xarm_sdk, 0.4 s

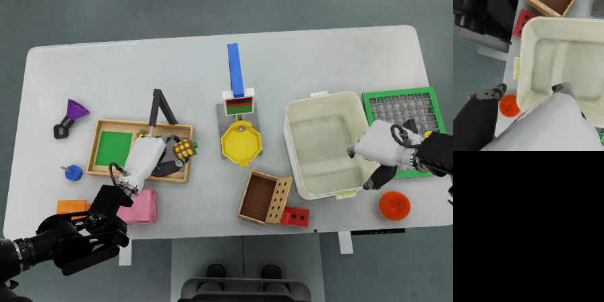R 341 -262 132, -18 9 -98, 95 28 -15, 60, tips 41 84 228, 50 164 224, 11 109 168, -6 123 161, -22 138 155. L 413 152 27, 35 -68 -65, 90 43 4, 40, tips -39 92 229, -49 151 230, -16 105 170, 1 120 164, 17 134 159. Camera 160 -10 869, 29 5 -96, 1 -100 -5
right.set_servo_cartesian([341.2, -262.2, 131.9, -171.1, -7.8, 105.3])
right.set_gripper_position(540)
right.move_thumb(41.4, 84.0, 228.2)
right.move_index(50.0, 163.7, 223.8)
right.move_middle(10.8, 109.2, 167.9)
right.move_ring(-5.8, 123.4, 161.1)
right.move_little(-22.4, 137.7, 155.3)
left.set_servo_cartesian([413.5, 151.5, 26.6, 176.5, 49.7, 112.5])
left.set_gripper_position(363)
left.move_thumb(-39.4, 92.5, 229.5)
left.move_index(-48.8, 151.0, 229.6)
left.move_middle(-15.7, 105.2, 169.9)
left.move_ring(0.8, 120.2, 164.3)
left.move_little(17.5, 134.2, 158.6)

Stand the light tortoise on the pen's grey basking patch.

right.set_servo_cartesian([341.1, -262.2, 131.9, -171.1, -7.8, 105.3])
right.set_gripper_position(537)
right.move_thumb(41.1, 83.5, 228.3)
left.set_servo_cartesian([423.0, 198.6, 6.5, 176.3, 46.1, 122.3])
left.set_gripper_position(240)
left.move_index(-49.2, 151.6, 229.6)
